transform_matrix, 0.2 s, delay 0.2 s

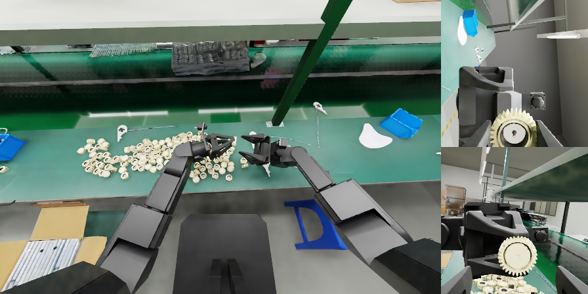R 472 -58 214, 13 93 34, 97 -19 14, 59. L 481 -15 223, 25 -96 11, -14 8 99, 30. Base. Camera 218 24 641, 50 0 -87, 0 -100 0
right matrix: -0.197 0.972 0.128 0.472 -0.314 -0.186 0.931 -0.058 0.929 0.143 0.342 0.214; gripper: 0.059
left matrix: 0.959 -0.135 0.249 0.481 0.260 0.076 -0.962 -0.015 0.111 0.988 0.108 0.223; gripper: 0.030
base: 0.000 0.000 0.000

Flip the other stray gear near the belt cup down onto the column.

right matrix: -0.197 0.972 0.126 0.473 -0.317 -0.184 0.930 -0.048 0.928 0.143 0.345 0.216; gripper: 0.060
left matrix: 0.959 -0.136 0.249 0.481 0.260 0.076 -0.963 -0.015 0.112 0.988 0.108 0.223; gripper: 0.023
base: 0.000 0.000 0.001
